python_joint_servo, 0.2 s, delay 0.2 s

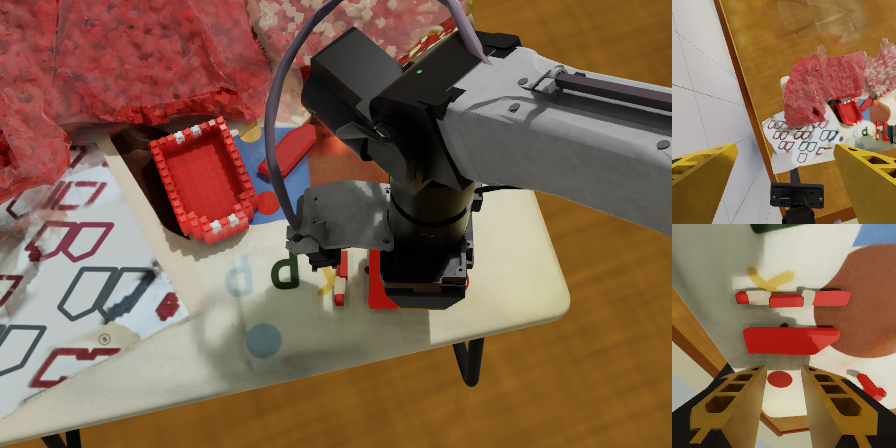R joints 43 114 76 -55 1 -45, 254 -74 19, -4 -4 -100, 100 -4 -4, 34. L joints 13 76 97 -83 5 11, 273 359 315, 48 2 -87, 2 -100 -1, 94. Camera -2 4 703, 39 -1 -92, -1 -100 1
right.servo_j([0.748, 1.995, 1.326, -0.956, 0.011, -0.785])
right.gripper.move(0.034)
left.servo_j([0.228, 1.326, 1.694, -1.445, 0.095, 0.191])
left.gripper.move(0.094)

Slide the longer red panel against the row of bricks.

right.servo_j([0.749, 2.001, 1.315, -0.936, 0.010, -0.788])
